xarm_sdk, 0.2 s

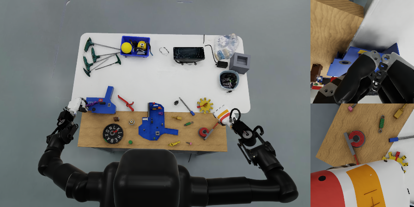R 343 -366 185, -11 18 -98, 86 50 0, 21, tips -40 129 184, -44 173 202, -46 125 145, -65 132 133, -87 137 128. L 433 415 56, 27 -58 -77, 91 42 0, 10, tips 36 114 196, 39 161 207, 41 119 149, 61 124 139, 84 127 136. Camera 79 -25 1306, 29 1 -96, 4 -100 0
right.set_servo_cartesian([343.2, -366.0, 184.7, -180.0, -12.2, 120.2])
right.set_gripper_position(189)
right.move_thumb(-40.3, 128.8, 183.7)
right.move_index(-43.8, 173.1, 202.3)
right.move_middle(-46.5, 125.5, 144.7)
right.move_ring(-65.0, 131.6, 132.7)
right.move_little(-87.3, 136.7, 128.2)
left.set_servo_cartesian([433.1, 414.6, 55.7, -180.0, 40.0, 114.9])
left.set_gripper_position(88)
left.move_thumb(36.4, 113.7, 195.8)
left.move_index(38.8, 160.8, 207.1)
left.move_middle(41.1, 119.0, 149.0)
left.move_ring(61.3, 124.0, 139.2)
left.move_little(84.3, 126.8, 136.3)

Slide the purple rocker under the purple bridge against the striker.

right.set_servo_cartesian([343.4, -366.1, 184.9, -179.9, -12.2, 120.2])
right.set_gripper_position(244)
right.move_thumb(-40.3, 129.5, 183.4)
right.move_index(-43.9, 172.3, 202.2)
left.set_servo_cartesian([433.0, 415.2, 56.0, -180.0, 40.0, 115.3])
left.set_gripper_position(0)
left.move_thumb(36.4, 113.6, 195.8)
